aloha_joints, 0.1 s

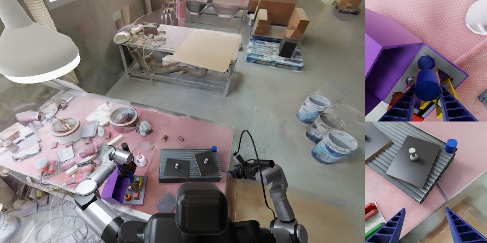R joints -13 -56 -19 -122 -76 87 -101, 398 -295 250, 52 39 -76, 60 -80 0, 61. L joints -65 72 -66 -77 88 73 34, 424 374 111, 6 4 -100, 56 -83 0, 36. Camera -73 43 1234, 66 -3 -75, -2 -100 2
[-1.132, 1.257, -1.146, -1.336, 1.531, 1.278, 0.595, 0.35, -0.234, -0.979, -0.330, -2.121, -1.318, 1.522, -1.771, 0.59]

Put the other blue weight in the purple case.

[-1.112, 1.226, -1.158, -1.303, 1.517, 1.247, 0.605, 0.21, -0.233, -0.978, -0.329, -2.122, -1.321, 1.520, -1.769, 0.60]
